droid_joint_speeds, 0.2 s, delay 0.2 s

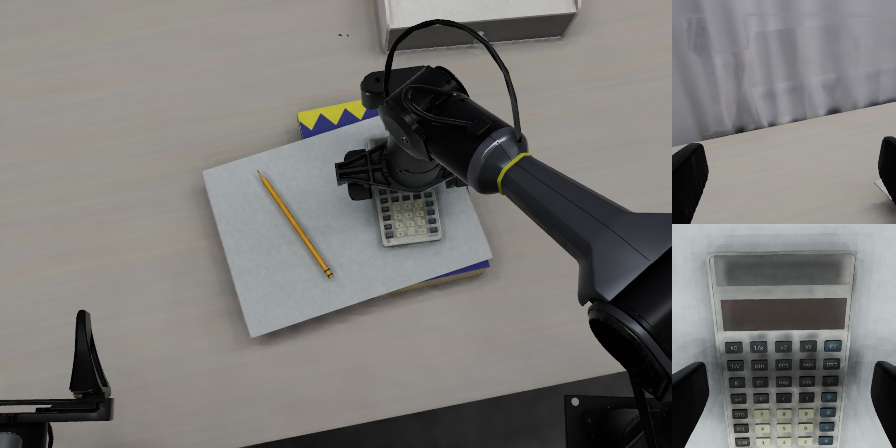R joints 29 114 -81 0 63 33, 324 -98 78, 3 -3 -100, -1 -100 3, 89. L joints -1 -1 -1 12 11 -5, 185 282 246, 99 -12 2, -12 -99 -10, 100. Camera 75 19 892, 25 -3 -97, -13 -99 0

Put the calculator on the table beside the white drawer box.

[0.00, 0.00, 0.00, 0.00, 0.00, 0.00, 0.12, 0.00, 0.00, 0.00, 0.00, 0.00, 0.00, 0.00]
